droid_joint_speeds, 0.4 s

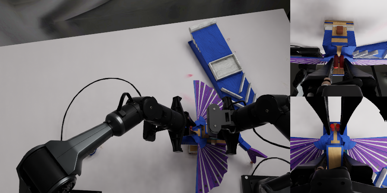R joints 15 66 -40 27 58 -78, 180 -153 149, 6 43 -90, 99 -15 -1, 31. L joints -43 103 -69 -45 42 -105, 190 -88 150, -9 -62 -78, 99 -13 -1, 21. Camera -4 -1 843, 42 6 -91, -8 -99 -10

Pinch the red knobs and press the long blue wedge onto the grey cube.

[0.03, 0.05, 0.06, 0.02, -0.11, -0.03, 1.00, 0.00, 0.00, 0.00, 0.00, 0.00, 0.00, 0.80]
